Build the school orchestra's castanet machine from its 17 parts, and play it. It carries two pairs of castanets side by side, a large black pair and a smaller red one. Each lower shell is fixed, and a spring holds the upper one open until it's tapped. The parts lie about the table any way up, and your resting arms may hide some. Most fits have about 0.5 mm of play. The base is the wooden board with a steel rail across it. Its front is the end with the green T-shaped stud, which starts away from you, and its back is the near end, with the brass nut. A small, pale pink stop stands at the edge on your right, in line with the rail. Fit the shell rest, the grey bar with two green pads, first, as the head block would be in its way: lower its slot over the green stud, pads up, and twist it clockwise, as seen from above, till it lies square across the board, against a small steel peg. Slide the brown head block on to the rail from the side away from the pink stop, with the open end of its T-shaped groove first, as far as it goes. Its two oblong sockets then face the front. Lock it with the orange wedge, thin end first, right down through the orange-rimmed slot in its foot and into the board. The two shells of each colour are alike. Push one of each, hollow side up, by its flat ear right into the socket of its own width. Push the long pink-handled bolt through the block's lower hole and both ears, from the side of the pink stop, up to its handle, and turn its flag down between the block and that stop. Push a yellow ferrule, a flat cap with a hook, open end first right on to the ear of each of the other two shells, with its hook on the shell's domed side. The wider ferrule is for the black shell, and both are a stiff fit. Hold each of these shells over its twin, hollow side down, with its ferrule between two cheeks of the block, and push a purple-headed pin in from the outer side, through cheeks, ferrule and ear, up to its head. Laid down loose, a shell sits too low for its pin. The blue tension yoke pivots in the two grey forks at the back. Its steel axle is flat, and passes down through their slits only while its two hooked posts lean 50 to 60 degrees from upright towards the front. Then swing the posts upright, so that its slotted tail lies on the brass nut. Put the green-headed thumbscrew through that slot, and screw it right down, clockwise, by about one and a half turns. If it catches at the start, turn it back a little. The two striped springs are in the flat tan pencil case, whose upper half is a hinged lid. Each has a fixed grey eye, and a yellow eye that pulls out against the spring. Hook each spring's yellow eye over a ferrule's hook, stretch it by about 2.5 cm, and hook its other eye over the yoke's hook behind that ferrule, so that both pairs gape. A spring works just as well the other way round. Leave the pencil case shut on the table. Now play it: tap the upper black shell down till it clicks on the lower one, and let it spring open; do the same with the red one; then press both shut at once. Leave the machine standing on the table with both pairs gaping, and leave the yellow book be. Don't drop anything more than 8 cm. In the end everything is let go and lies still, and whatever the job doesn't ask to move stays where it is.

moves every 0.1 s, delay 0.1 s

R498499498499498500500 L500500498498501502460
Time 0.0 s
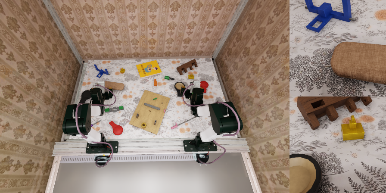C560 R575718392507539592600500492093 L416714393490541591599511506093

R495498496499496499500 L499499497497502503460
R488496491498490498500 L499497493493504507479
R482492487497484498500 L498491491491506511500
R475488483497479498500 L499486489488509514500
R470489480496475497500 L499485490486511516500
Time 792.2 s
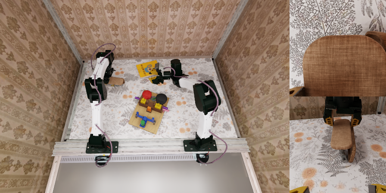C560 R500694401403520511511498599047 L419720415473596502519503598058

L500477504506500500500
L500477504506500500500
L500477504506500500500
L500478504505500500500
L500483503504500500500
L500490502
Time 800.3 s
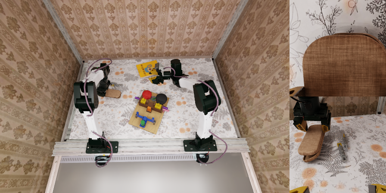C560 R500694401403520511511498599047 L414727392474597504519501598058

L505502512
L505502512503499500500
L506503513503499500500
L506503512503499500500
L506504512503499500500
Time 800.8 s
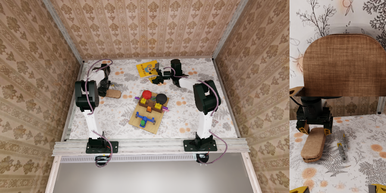C560 R500694401403520511511498599047 L414730393474597503520502598058

L506501511503499500500
L506501511503499500500
L506502510503499500500
L506502510503499500500
L505501509503499500500
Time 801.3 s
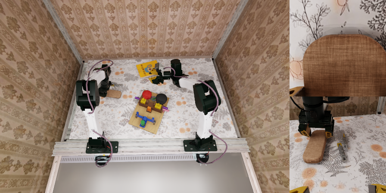C560 R500694401403520511511498599047 L414732394474597503520502598058

L505501509503499500500
L505501509503499500500
L505501509503499500500
L505500509503499500500
L505500508503499500500
L505501507
L505500506
L505500506
L504500506
L504500506
L504500506
L505501506
L505500506
L504501506
L504501506
L503501505
L503501505
L503500505
L503501505
L504501505
L504500505
L503500505
L503500505
L503500505
L504500505
L504501505
L503501505
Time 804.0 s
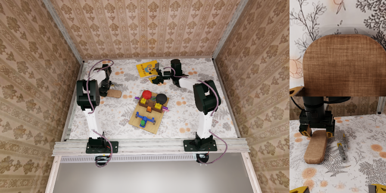C560 R500694401403520511511498599047 L415732395474596504519501598058

L503501504
L503501504
L502501504
L502501504
L503501504
L502501504
L502500504
L503500504
L502501504
L502501504
L502500504
L502500504
L503501504
L502501504
L502501504
L502500504
L502500504
L502501504
L502501504
L502501504
L502501504
L502501504
L502500504
L502500504
L502501503
L501501502
hold
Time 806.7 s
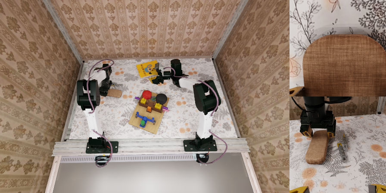C560 R500694401403520511511498599047 L415732396474596505519500598058

hold
L501501501501500499518
L501501501501500499518
L500499499500500500510
L498497494
L498496492
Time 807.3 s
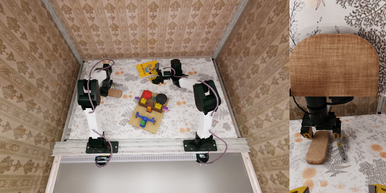C560 R500694401403520511511498599047 L416734398475596508519497598075

L498496492497500501500
L497496492497500501500
L497496492497500501500
L497496492497500501500
L497495491497500501500
L497495491497500501500
L497495491497500501500
L497495492497500501500
L497495492497500501500
L497495492497500501500
L497495492497500501500
L497496492497500501500
L497496492497500501500
L497496492
L497495493
L497495493
L497496493
L497495494
L497495494
L497495494
L497495494
L497495494
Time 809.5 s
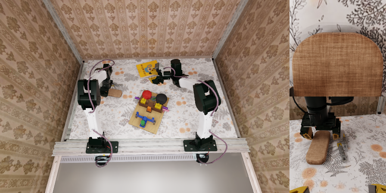C560 R500694401403520511511498599047 L416734398475597507519497598075

L497495495
L497495497
L498495499
L498495500
L498495501
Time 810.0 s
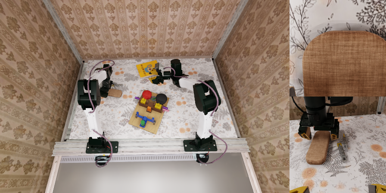C560 R500694401403520511511498599047 L416734396475597505519500598075

L498495501
L499495502
L499495502
L498495502
L498495502
L498495502
L499495502
L499493502
L500491501
L502483501
L504474501
L512459505504498500500
L520448508507497500500
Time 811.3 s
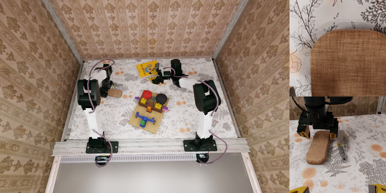C560 R500694401403520511511498599047 L416731396475597503518502598075

L531442513510494499467
L537441514511490498467
L541443516511487497483
L542446516511485496500
L536464513508485496500
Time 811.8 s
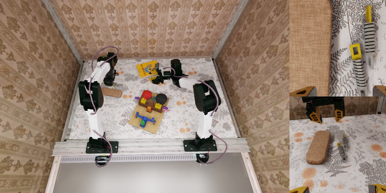C560 R500694401403520511511498599047 L430708404477596518512484598043

L530486510503486497500
L516520504495489498500
L506537503492493499500
L501536501492495499500
L501533502494497499500
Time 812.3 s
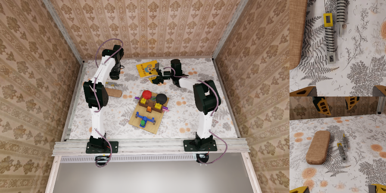C560 R500694401403520511511498599047 L440700409479595522500477597042

L501532502495498498500
L501532502495499498500
L502533503495500498500
L501532505496500498500
L501530506496500498500
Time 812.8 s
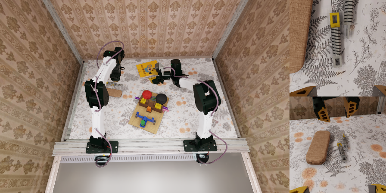C560 R500694401403520511511498599047 L440705408479596519499481598042

L500530505496500497500
L500530505496500497500
L500530505496500497500
L500528505497500498500
L501526504497501498500
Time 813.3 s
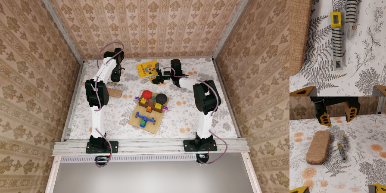C560 R500694401403520511511498599047 L440708409480596517498482598042

L501523503497501499500
L501521503497501499500
L501521503497501499500
L501521503497501499500
L501521503497501499500
L501521503497501499500
L501521503497501499500
L500519502497501499500
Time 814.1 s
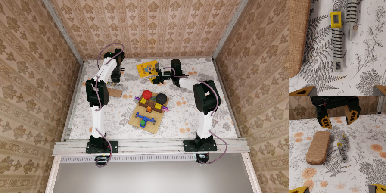C560 R500694401403520511511498599047 L440710409480597516498483599042

L500512501
L500504502
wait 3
L500504501500500501500
L500508501500500503500
L499519502500500508500
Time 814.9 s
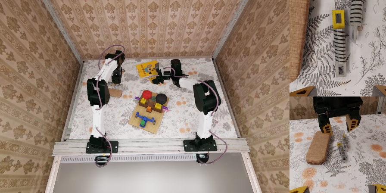C560 R500694401403520511511498599047 L440715410481597514499485599042

L498528502499500512500
L493534503500499514500
L493532503501499514500
L493522504502499511500
L492514507504498509500
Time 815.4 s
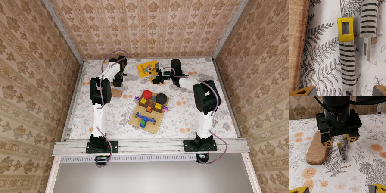C560 R500694401403520511511498599047 L439726409473596510501490599042

L492511507504498507500
L491510504503498506500
L492508502502498505500
L493507502502499505500
L493506502502499505500
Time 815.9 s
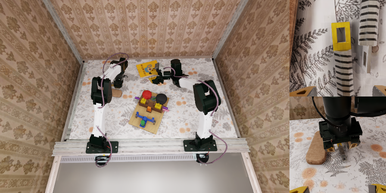C560 R500694401403520511511498599047 L438731411470595512501488599042

L493506501501499505500
L492507501501499505500
L491508501501499505500
L491507500501499505500
L491505500500499505500
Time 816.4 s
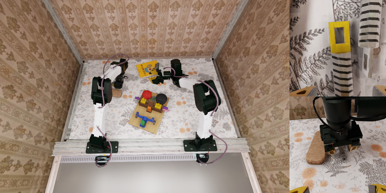C560 R500694401403520511511498599047 L438734411470595513501487599042

L491503501500499505500
L492501501500499505500
L492499501501499505500
L493497501501499504500
L493497501501499504500
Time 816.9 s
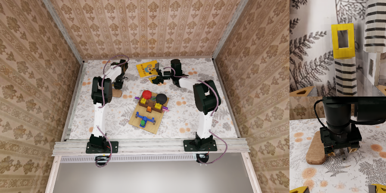C560 R500694401403520511511498599047 L437735411470595512501488599042

L493497501502499504500
L493497501502499504500
L493497501501499505500
L493497501501499504500
L493497501502499504500
L493497501502499504500
L493497501502499504500
L493497501501499505500
L493497501501499505500
L493497501501499504500
L494497501501499503500
L495497501501499503500
L495498500501499503500
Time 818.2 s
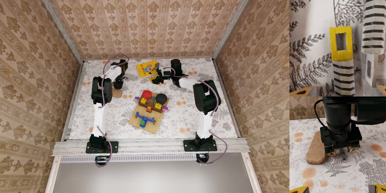C560 R500694401403520511511498599047 L437735412469594513501487599042

L495498500501500503500
L495498499500500503500
L495497499500500503500
L495497499500500503500
L495497499500500503500
L495497499500500503500
L495497499500500503500
L497498499
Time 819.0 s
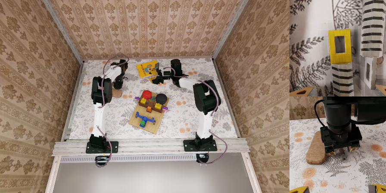C560 R500694401403520511511498599047 L436735412468594513501486599042

L498498499
L499498499
L499498499
L499498499
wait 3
L500498499500500500460
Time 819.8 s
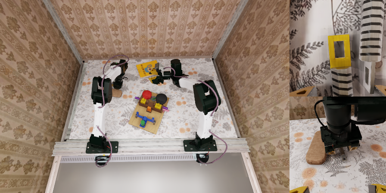C560 R500694401403520511511498599047 L436735412466593513501486599042

L500499499500499500460
L500499499500499500481
L500499499500500500483
L501499499500500500483
L501499499500499500483
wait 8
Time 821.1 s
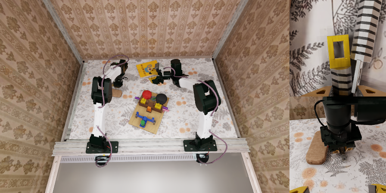C560 R500694401403520511511498599047 L435735412466593513501487599018

hold
hold
L500499500500500500525
L500499501500500500525
L500499501500500500520
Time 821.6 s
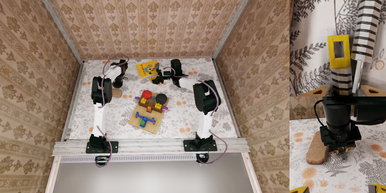C560 R500694401403520511511498599047 L435735411466593512501487599031

L501499502
L501498503
L501499503
L500499503
L501498503
L501499503
L501499503
L500499503
L501498503
L501499503
L501499503
L501498503
L501499503
L501499503
L500499503
L501499503
L502496502
L503493502
L505485501
L507478501
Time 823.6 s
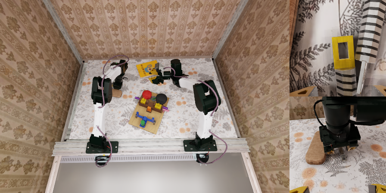C560 R500694401403520511511498599047 L435735410466593511500488599041

L510470501
L514465500503501499500
L516461498503501499500
L516457497503501499500
L515455498504501499500
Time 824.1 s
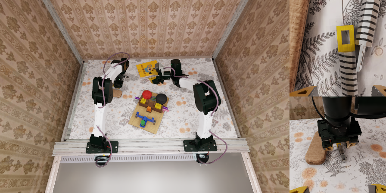C560 R500694401403520511511498599047 L438728409465593509500490600041

L513455498504501499500
L510461498504500499500
L508466498504500499500
L505473499504500499500
L504478500504501499500
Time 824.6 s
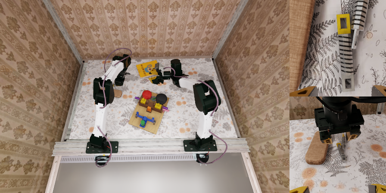C560 R500694401403520511511498599047 L441720409465593509500490600041

L504479503505501499500
L505479504505501498500
L505479504505501498500
L505479505506501498500
L505480504505501498500
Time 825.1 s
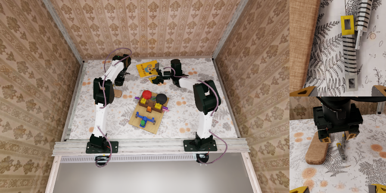C560 R500694401403520511511498599047 L441720408465593508500491600041

L505481504505501498500
L505481504505501498500
L505481505506501498500
L505481505506501498500
L505481505506501498500
L505481505506501498500
L505481505506501498500
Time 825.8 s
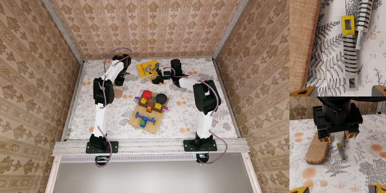C560 R500694401403520511511498599047 L441719408465593508500491600041

L505483505505501498500
L504488504504501499500
L503495503
L502500502
L501500502
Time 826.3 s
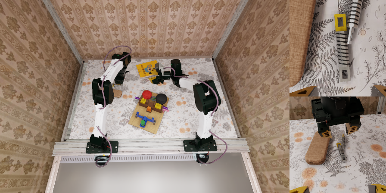C560 R500694401403520511511498599047 L442715409466593513501487599041

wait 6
L500502500
L500503500
L500503500
L499503500499500498500
L499502500499500497500
L497502501499500493500
L496502501499499490500
L498501501499500486500
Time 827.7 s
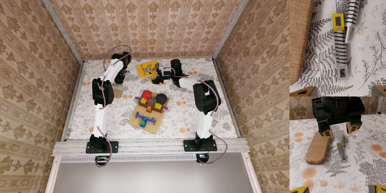C560 R500694401403520511511498599047 L442714409467593513500486599041

L497501501500501484500
L498502500500502486500
L502504499499502487500
L505505501499503490500
L505507500499503492500
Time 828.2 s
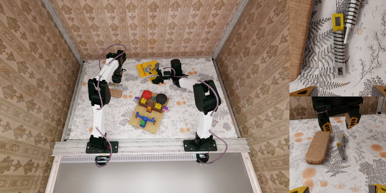C560 R500694401403520511511498599047 L440713409477596514497485599041

L504507500499502494500
L502506500499502495500
L502505500499502495500
L502505500499502495500
L502505500499502495500
L502505500499502495500
L501505500499501495500
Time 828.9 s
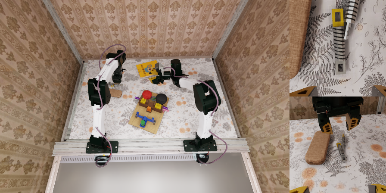C560 R500694401403520511511498599047 L441713409479597514498485599041

L501505499499501496500
L500503499
L501502500
hold
hold
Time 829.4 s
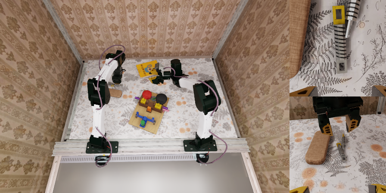C560 R500694401403520511511498599047 L441714409482597513498486599041

hold
L500505500
L499509501
L497519502
L496527504501499499500
L495533505
L496531507
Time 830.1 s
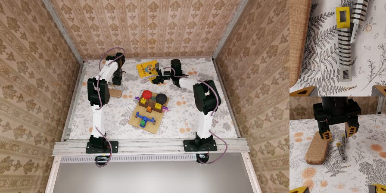C560 R500694401403520511511498599047 L440721408482598511498488599041

L497524509
L498522509
L498521507
L498522505
L499520502
